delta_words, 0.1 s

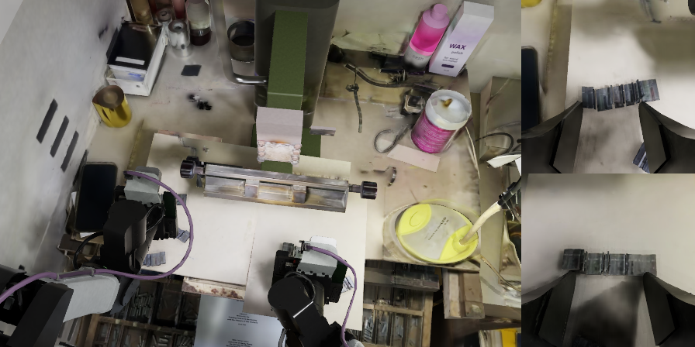R 104 880 232, 13 42 90, 99 0 -14, 71. L -192 881 349, 11 46 88, 99 0 -12, 59. Camera 901, 2 90 43, 100 -2 0

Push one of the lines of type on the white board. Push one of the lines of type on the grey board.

R left 2 up 1 away 12 tipnear 1 ccw 2 open 1 L right 6 up 1 away 16 tipaway 1 cw 3 close 1
